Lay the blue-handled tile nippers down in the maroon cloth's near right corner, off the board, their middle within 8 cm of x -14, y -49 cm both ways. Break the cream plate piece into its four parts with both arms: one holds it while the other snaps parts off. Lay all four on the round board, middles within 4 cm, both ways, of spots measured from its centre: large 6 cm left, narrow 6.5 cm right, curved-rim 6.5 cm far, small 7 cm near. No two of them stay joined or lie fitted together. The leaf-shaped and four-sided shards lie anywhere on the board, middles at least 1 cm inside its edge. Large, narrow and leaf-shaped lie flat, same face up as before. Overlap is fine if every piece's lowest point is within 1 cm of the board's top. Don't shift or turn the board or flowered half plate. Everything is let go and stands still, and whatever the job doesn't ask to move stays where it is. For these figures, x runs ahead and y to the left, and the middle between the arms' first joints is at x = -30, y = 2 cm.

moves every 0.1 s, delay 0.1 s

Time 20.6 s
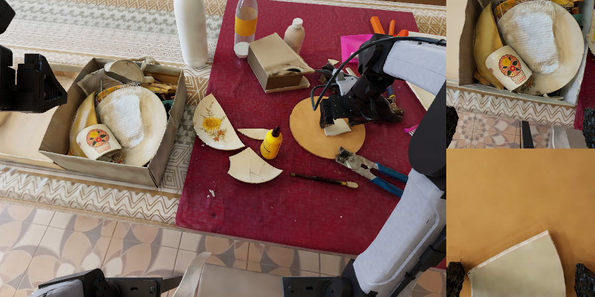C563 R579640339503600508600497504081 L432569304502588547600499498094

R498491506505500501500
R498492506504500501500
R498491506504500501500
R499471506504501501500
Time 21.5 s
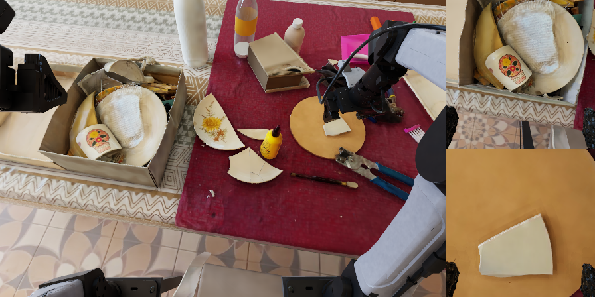C563 R580630338502599510599497511089 L432569304502588547600499498094

R509477463497475499500
R508487463496473499500
R508490466496472499500
R509488469498471499500
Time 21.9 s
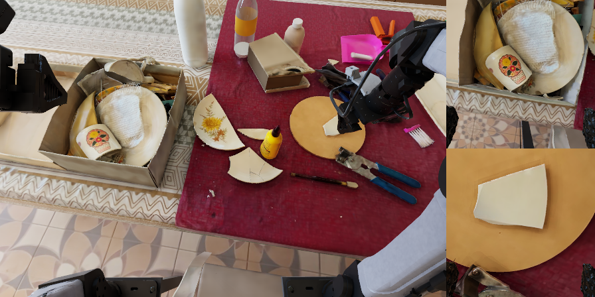C563 R583626328501600507594496533090 L432569304502588547600499498094

R510486470499471499500
R510486470500471499500
R510487470500471499500
R510488472500471498500
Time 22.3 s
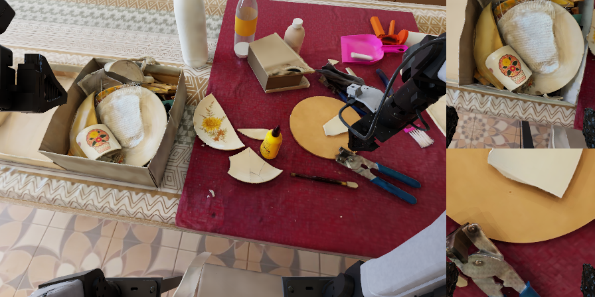C563 R586627319500600504582498557090 L432569304502588547600499498094

R507487481501478498500
R507487484501480498500
R508488485501482498500
R509488484501483497500
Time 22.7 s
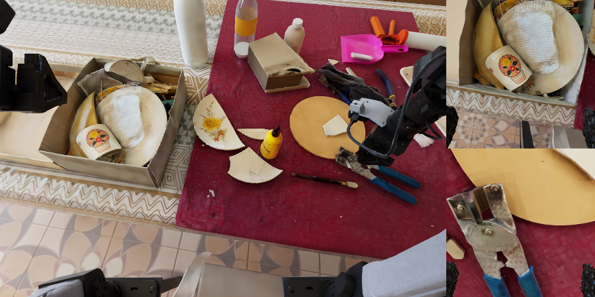C563 R588627313498600502568499573090 L432569304502588547600499498094

R508488488502487497500
R507488490502488497500
R507488491502489497500
R507488490501490497500
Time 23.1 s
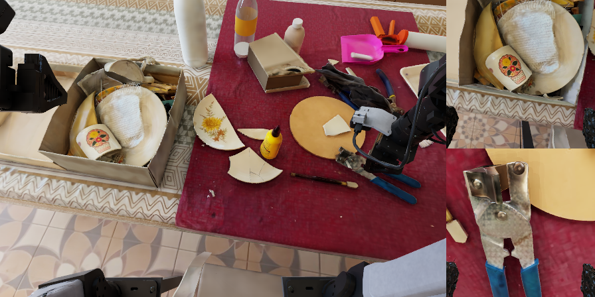C563 R589627309498600502557500582090 L432569304502588547600499498094

R507488489501490497500
R507488489501490496500
R507489489501492496500
R507488492501494496500
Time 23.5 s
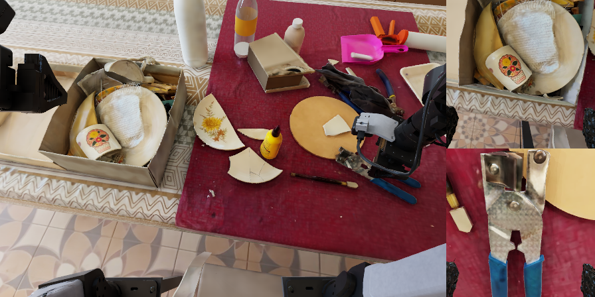C563 R590628306497600502549500587090 L432569304502588547600499498094

R506488495501497496500
R506488497501498496500
R505488497501500497500
R505488497501500497500
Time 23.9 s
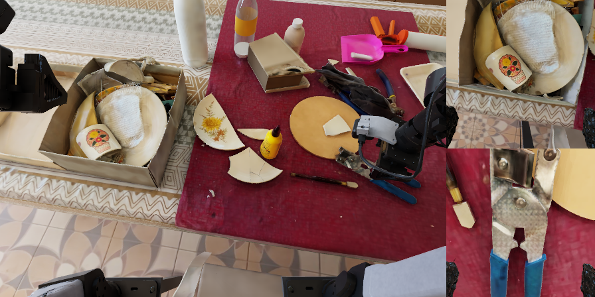C563 R590628306497600502546499589090 L432569304502588547600499498094

R505488496501500497500
R505489496500500497500
R503493497
R500497497
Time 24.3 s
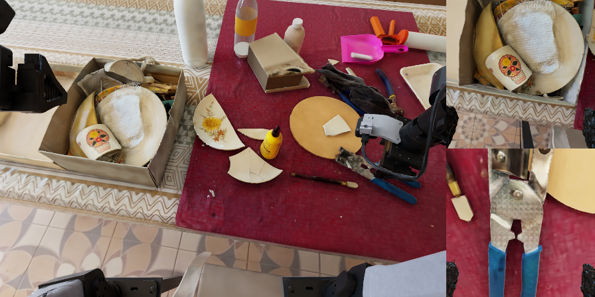C563 R591625306500600504546496589090 L432569304502588547600499498094

R500498498
R500498499
R500498501
R500498502
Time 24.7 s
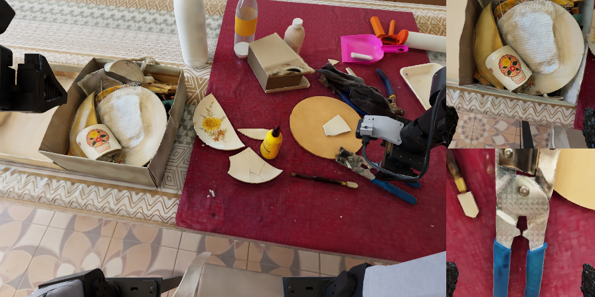C563 R591625305500600502546498589090 L432569304502588547600499498094

R500499502
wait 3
R500515500500502500500
R501530499
R501530499
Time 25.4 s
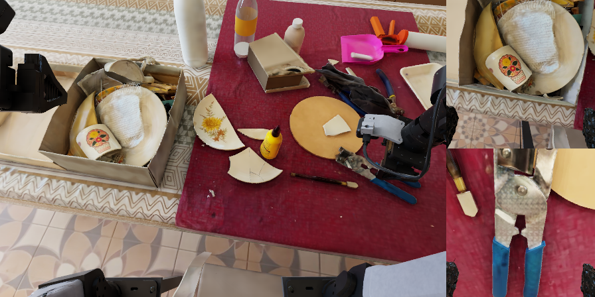C563 R591625305500600503546497589090 L432569304502588547600499498094

R501540498500504500500
R502547500500505500500
R502542499500505501500
R502531500500504500491
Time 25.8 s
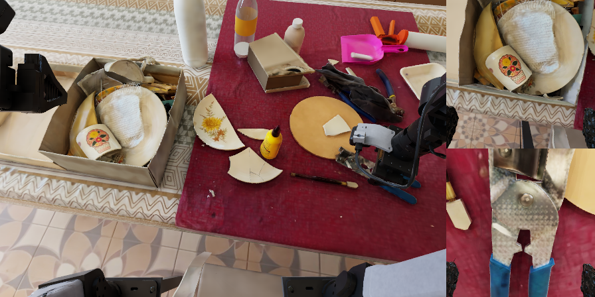C563 R591633304500600502546498589090 L432569304502588547600499498094

R503517503501503500491
R502513502501503500495
R500513499
R500513498499503500500
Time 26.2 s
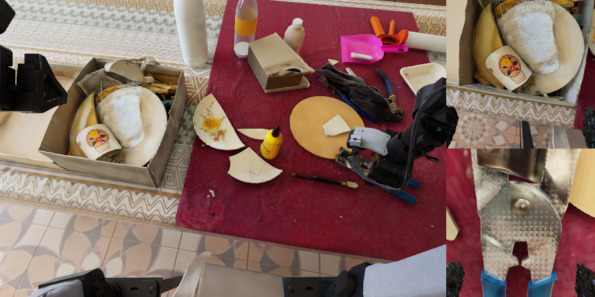C563 R592636305501600504547496588081 L432569304502588547600499498094

R499512497
R499509497498502501495
R500504499499501501495
hold
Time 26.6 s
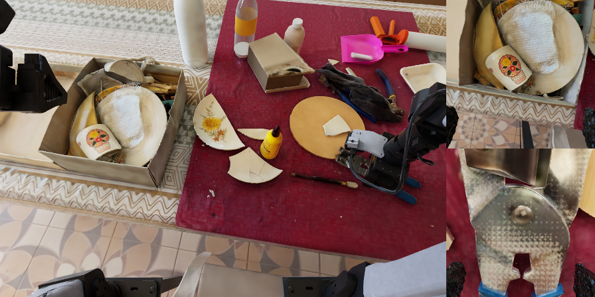C563 R592639304501600503549497587078 L432569304502588547600499498094

hold
hold
hold
R499499500500500500460
R499499500500500500460
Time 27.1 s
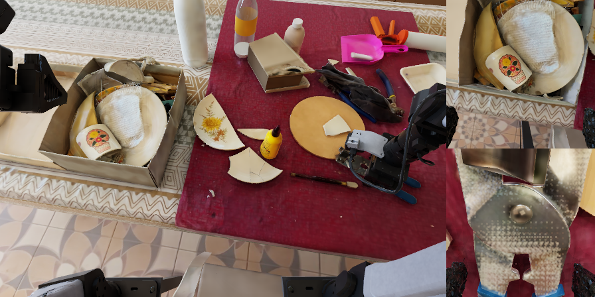C563 R592640304501600503550497587068 L432569304502588547600499498094

R499499500500500500460
R499499499500500500460
R499499499500500500460
R499499500500500500460
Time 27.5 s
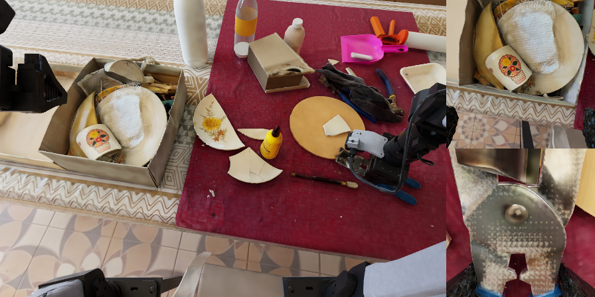C563 R592640304501600503550497587056 L432569304502588547600499498094

R499476499
R500453499
R510455489
R523461482503501499490
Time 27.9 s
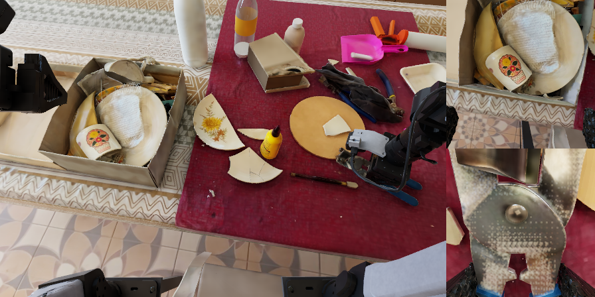C563 R592636303499600500550500587056 L432569304502588547600499498094

R530475469502502499490
R523484473
R520488474501497499490
R520489472501496499490
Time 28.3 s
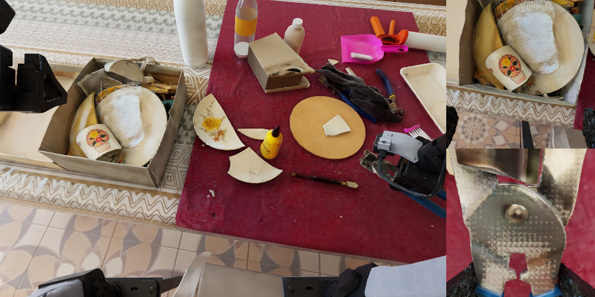C563 R601631296500600501557499582056 L432569304502588547600499498094

R525489468502497499490
R521488475502497498490
R520490475502496498490
R521492475502496498490
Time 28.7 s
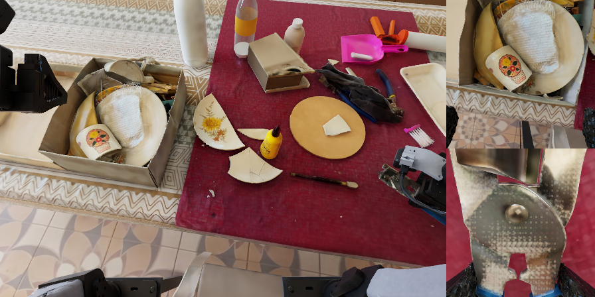C563 R609632286499600501559500580056 L432569304502588547600499498094

R524493473502496498490
R524498475502497497490
R519503482502495497490
R515506488502495497490
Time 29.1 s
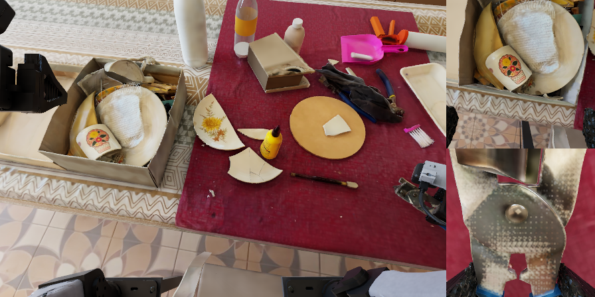C563 R616632277499600501561500579056 L432569304502588547600499498094

R511504494502495497490
R509507498502495498490
R506509500501495498490
R505511500501496499490
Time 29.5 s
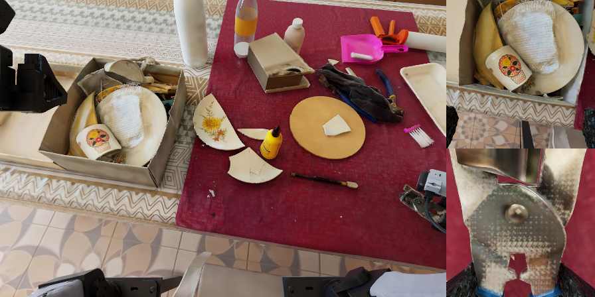C563 R618634275500600502560499580056 L432569304502588547600499498094

R504511500501497499490
R505508501501497498490
R504507502502497498490
R504507503501497498490
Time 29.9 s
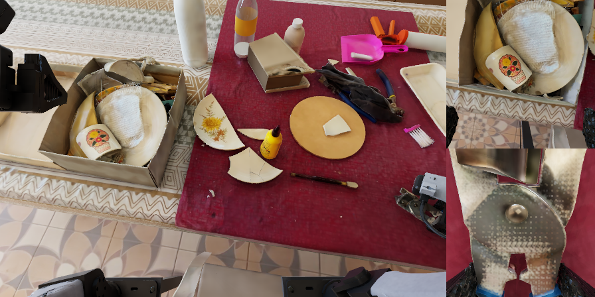C563 R619638274500600501560499580056 L432569304502588547600499498094

R503508503501497499490
R503506503501497499490
R502503503501497499490
R502502502501497499490
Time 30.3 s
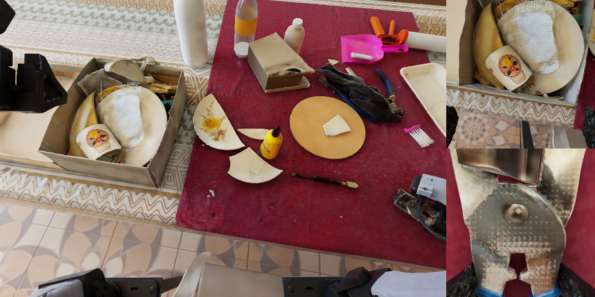C563 R619640274500600502560499580056 L432569304502588547600499498094

R501501502501497499490
R501501502501497499490
R500501502501497500490
hold
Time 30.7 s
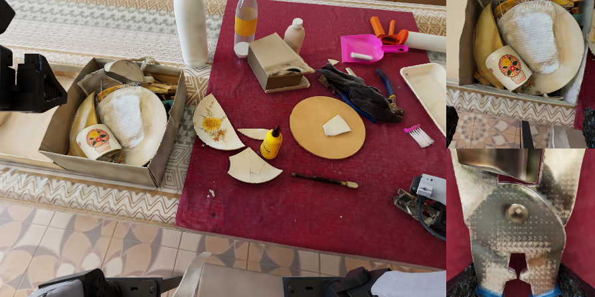C563 R619640275501600502559498580056 L432569304502588547600499498094

hold
hold
hold
R500500501500500500523
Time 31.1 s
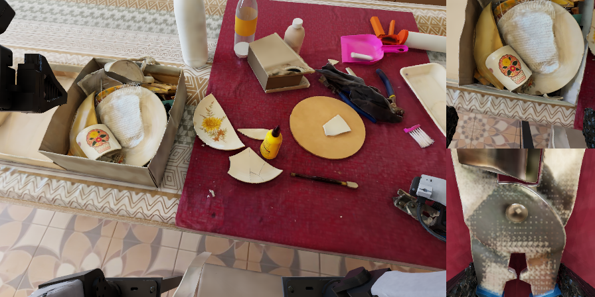C563 R619640275501600502558498582056 L432569304502588547600499498094

R500500501500500500523
R500500501500500500520
hold
hold
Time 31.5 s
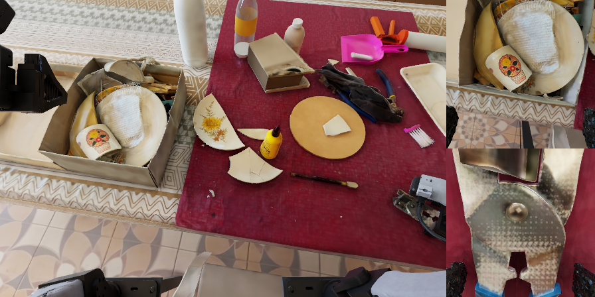C563 R619640275501600502558498582078 L432569304502588547600499498094

hold
R499485501500499498508
R499470503499497497508
R498456504499495495505
R500454504499495494500
R493453507498495493500
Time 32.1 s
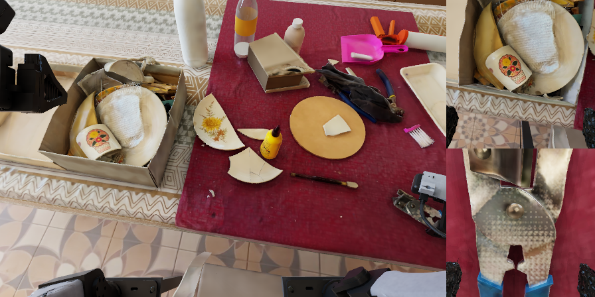C563 R619635276502600503556497583085 L432569304502588547600499498094

R485457510496494493500
R484466507495495495500
R481472512496498495500
R479478516496501495500
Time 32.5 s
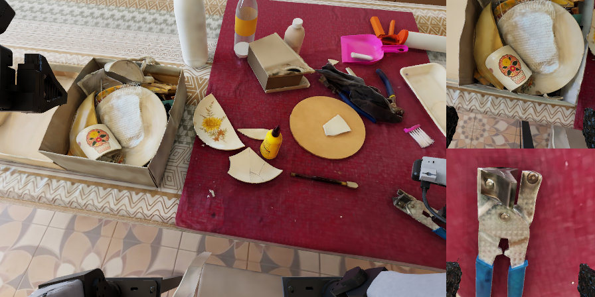C563 R615626282505600503547495588085 L432569304502588547600499498094

R477481519497502495500
R475483523498503495494
R477485523499505495494
R475487526499505494500
